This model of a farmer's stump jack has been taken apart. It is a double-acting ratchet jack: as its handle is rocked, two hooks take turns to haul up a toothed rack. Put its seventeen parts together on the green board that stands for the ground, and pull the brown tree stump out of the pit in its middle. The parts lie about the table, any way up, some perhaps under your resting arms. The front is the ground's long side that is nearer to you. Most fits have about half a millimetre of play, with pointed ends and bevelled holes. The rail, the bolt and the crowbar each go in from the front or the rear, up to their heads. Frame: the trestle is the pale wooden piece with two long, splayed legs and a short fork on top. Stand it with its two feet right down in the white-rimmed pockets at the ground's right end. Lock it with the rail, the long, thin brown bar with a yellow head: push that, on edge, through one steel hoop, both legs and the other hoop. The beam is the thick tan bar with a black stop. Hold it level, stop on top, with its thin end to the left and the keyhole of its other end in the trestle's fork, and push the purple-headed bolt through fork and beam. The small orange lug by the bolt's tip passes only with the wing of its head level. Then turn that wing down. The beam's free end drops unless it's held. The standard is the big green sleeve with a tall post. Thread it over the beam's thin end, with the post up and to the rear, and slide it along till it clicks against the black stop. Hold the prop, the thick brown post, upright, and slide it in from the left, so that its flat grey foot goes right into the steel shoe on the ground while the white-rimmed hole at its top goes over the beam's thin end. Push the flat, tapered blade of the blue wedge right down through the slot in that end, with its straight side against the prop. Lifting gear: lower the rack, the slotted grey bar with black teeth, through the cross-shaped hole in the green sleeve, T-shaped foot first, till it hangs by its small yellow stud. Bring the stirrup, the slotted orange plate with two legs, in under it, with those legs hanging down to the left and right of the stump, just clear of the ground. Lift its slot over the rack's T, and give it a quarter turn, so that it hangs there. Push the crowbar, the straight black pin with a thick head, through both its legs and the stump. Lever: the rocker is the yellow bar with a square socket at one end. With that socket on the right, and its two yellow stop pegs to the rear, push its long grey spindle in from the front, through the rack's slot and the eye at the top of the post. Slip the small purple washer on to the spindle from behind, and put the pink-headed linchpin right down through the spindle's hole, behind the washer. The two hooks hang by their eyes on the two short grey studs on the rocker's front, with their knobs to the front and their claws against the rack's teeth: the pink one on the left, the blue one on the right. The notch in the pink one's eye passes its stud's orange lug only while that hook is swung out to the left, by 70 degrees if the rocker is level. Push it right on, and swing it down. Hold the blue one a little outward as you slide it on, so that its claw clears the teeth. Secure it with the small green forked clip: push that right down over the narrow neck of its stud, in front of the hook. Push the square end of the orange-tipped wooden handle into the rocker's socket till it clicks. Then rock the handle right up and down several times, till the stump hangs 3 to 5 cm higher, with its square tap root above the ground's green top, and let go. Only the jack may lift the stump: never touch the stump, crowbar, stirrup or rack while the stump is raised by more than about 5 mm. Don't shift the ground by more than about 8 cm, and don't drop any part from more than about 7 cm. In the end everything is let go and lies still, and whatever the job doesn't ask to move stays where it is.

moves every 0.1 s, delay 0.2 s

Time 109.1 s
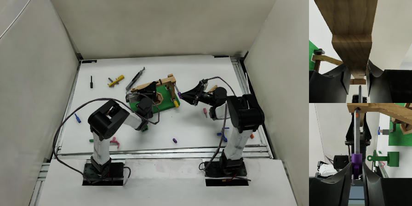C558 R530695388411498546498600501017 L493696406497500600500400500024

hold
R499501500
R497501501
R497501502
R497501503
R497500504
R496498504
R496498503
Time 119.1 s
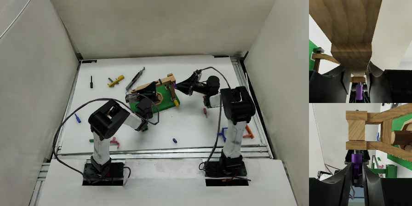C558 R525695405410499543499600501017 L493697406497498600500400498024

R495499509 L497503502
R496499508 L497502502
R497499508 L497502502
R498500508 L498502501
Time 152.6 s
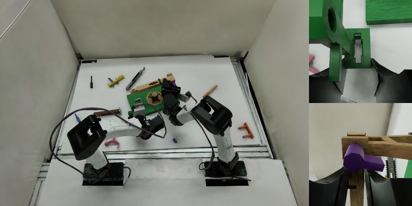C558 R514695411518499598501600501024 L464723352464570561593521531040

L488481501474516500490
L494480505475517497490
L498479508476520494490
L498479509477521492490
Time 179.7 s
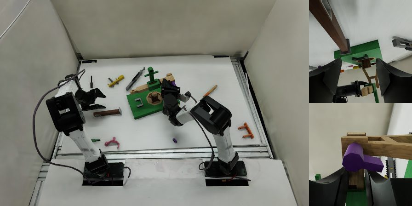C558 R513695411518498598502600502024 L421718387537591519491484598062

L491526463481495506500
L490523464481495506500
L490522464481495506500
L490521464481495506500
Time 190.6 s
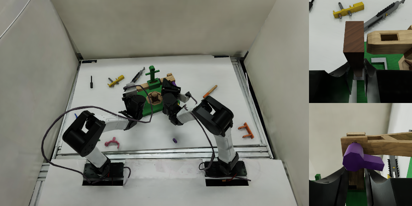C558 R514695411518501598496600500024 L457709392468529590594502533016

L500497501
L501497501
L501497501
L501498501
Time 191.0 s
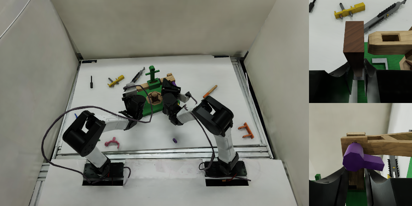C558 R514695411518501598496600500024 L457709392467528590594502533016

hold
hold
hold
hold
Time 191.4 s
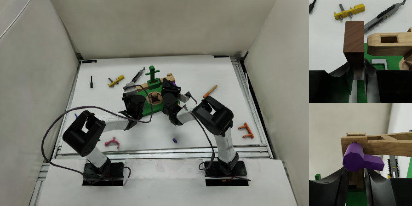C558 R514695411518501598496600500024 L457709392468528590594502533016

L501499499499500500490
L502498498498499501490
L502498498
L501497499
L501495501
L501495501
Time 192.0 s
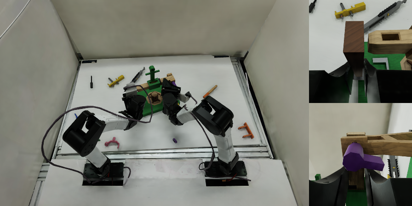C558 R514695411518501598496600500024 L456709392467529590594504533016

L501495501
L501495501
L502495501
L501496501
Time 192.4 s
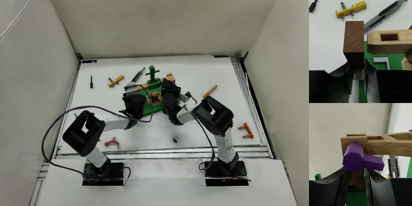C558 R514695411518501598496600500024 L456709392466530589594506534016

L501496501
L501497501
L500498501
hold
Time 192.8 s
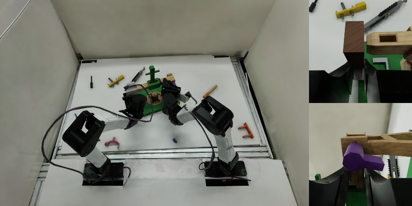C558 R514695411518501598496600500024 L457708392466530589594505534016

hold
L502499501
L503499501
L504499502
L505499503
L505500503
L506502503
L504504502
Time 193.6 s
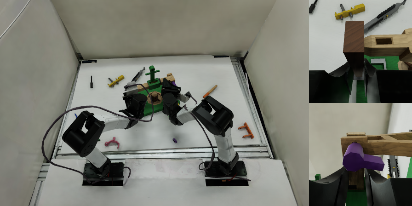C558 R514695411518501598496600500024 L458707392466528590594503534016

L504505502
L504505502
L504506501
L504506501
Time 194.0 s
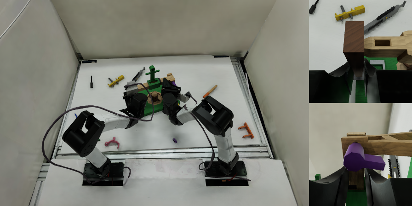C558 R514695411518501598495600500024 L458706392466528590594503535016

L504506501
L504505501
L504504501
L502503500
L501502500
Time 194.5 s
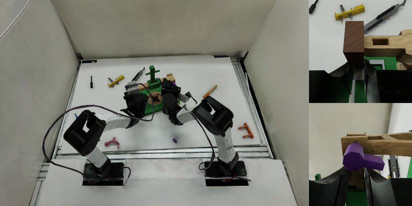C558 R514695411519501598496600500024 L459707393466528589594504535016

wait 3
R502501501501500499490 L501502501500501498490
R504501503501500497490 L502503503501501498490
R504501503 L502504503501501497490
R504501502 L502506504501501497490
R503501501 L502505503501501497490
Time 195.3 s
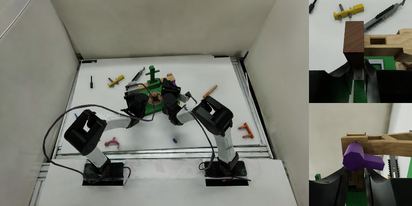C558 R514695411519500598497600500024 L459708393466529589594503535016

R502501501 L501506502
R503501501 L500505501
R503500501 L498504500
R502500501 L497504499
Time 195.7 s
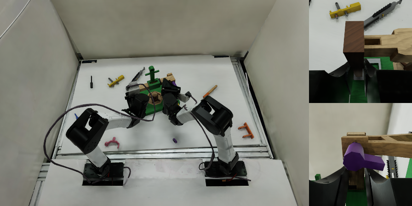C558 R514695412519500598498600500024 L460709394468529590594501533016

L497504499
L496504499
L496504498
L495504498
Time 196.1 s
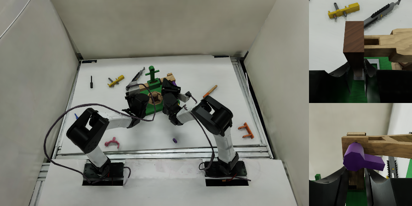C558 R514695412519500598499600501024 L461709394468529590594500533016

L495504498
L495504498
L496504498
L496504498
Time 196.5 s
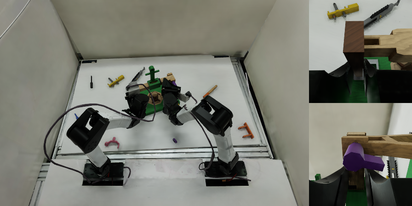C558 R514695412518499598499600501024 L461709394469528591594499533016

L496504498
L496504498
L496504498
L503503499
L509503500
L511502501
L514502502
L515501504
L517501505
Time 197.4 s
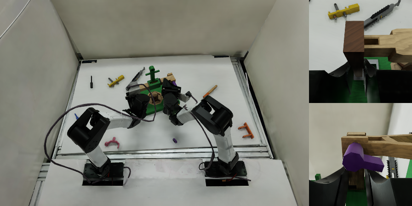C558 R514695412518499598498600501024 L461709394467527590594501534016

L518500505499501497490
L518500505499502496490
L520500506500503495490
L522499507500503494490
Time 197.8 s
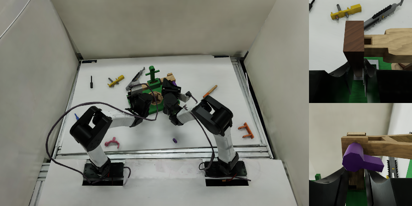C558 R514695412518499598498600501024 L462709394463527589593504537016

L523499507501504494490
L522499507501504493490
L522499506501505493490
L522499506501505493490
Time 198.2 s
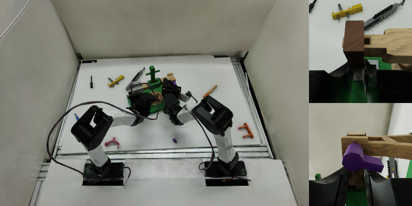C558 R514695412518499598498600501024 L462709395462527588592506538016

L522499506501505493490
L522499507501505493490
L522499507501505493490
L522499506501506493490
L522499506501506493490
L522499506501506493490
L522499506501506493490
L522499506501506493490
L521499506501506493490
L521499506501506493490
L500500500500500500490
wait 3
L501500500501502498490
L500500500501504496490
L497500498501504495490
L496501496501505495490
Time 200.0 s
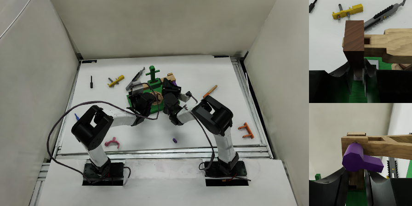C558 R514695412518499598498600501024 L462709395461527588592505539016

L495502496500505496490
L497502496499504498490
L498501497499503500490
L498501497
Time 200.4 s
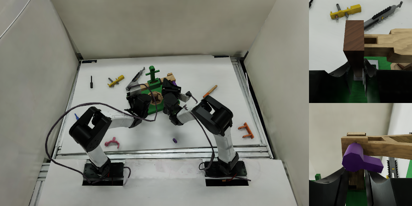C558 R514695412518499598498600501024 L461709394465527590593499536016

L498501497
L498501497
L498502497
L498501497
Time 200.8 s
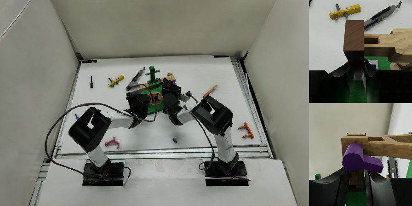C558 R514695412518499598498600501024 L461709394466526590593499536016

L498502497
L498502497
L498502497
L497502497
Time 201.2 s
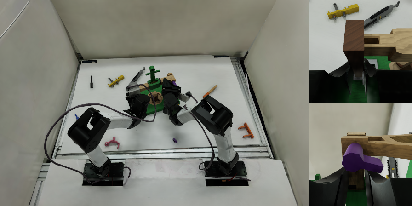C558 R514695412518499598498600501024 L462709394468527591594498534016

L497501498
L497501498
L497502498
L500502498
L503502498498500501490
L505502499
L507501499
L509501500
L509501500
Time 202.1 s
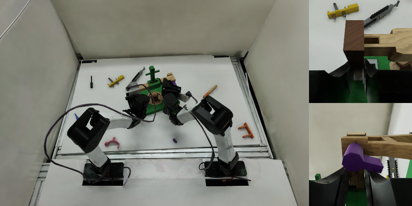C558 R514695412518499598498600501024 L462709394468528591594499534016

L509501501
L509500501
L509500501
L509500501
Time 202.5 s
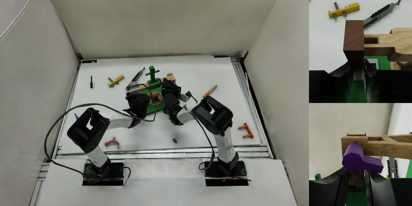C558 R514695412518499598498600501024 L461709394467528590594500534016

L509501501
L509500501
L508501501
L507500501
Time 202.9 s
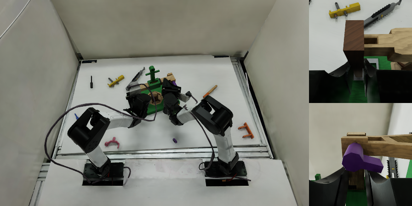C558 R514695412518499598498600501024 L462709394466528590593501536016

L506500501
L506500501
L506500501
L506500501
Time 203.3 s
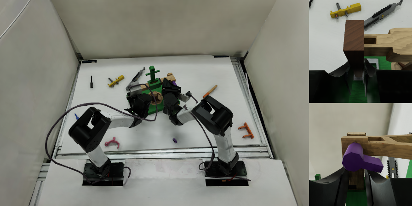C558 R514695412518499598498600501024 L462709394465528589593502536016

L505500501
L505500501
L505500501
L505500501
L505500501
L505500501
L505500501
L505500501
L505500501
L502500501501501499490
L499499501
L496499501
L494500500
L492500499
L492500499
L492500499
L492500499
L492500499
L492500499
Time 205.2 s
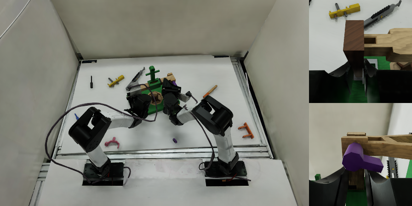C558 R514695412518499598498600501024 L462709394466527590594500535016

L493500499
L493500498
L494500498499498502490
L494500498499498502490
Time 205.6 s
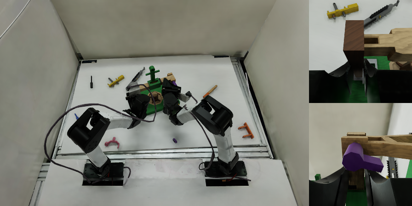C558 R514695412518500598498600501024 L462709394468528591594498533016

L494500498499498502490
L494501498499498502490
L494501498499497502490
L494501498500497502490
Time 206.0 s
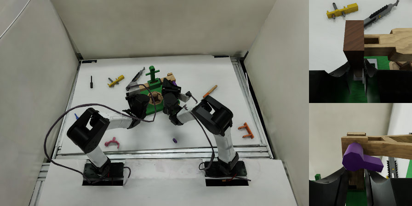C558 R514695412518500598498600501024 L462709394469528591594498533016

L495500499500497502490
L495501499500497502490
L495501499499498502490
L496501499
L496501499
L496501499
L496501499
L496500499
L497501500
L498501500
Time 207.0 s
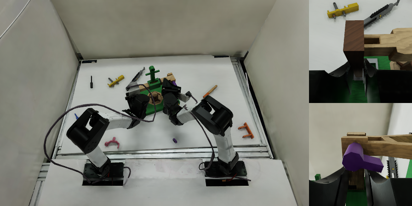C558 R514695412518500598498600501024 L461709394468528591594499533016

hold
hold
hold
hold
L502500500
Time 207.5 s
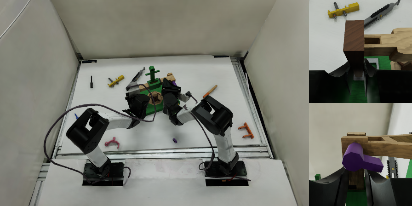C558 R514695412518500598498600501024 L461709393468528590594499533016

L505500500
L507500500
L509500502
L512500503
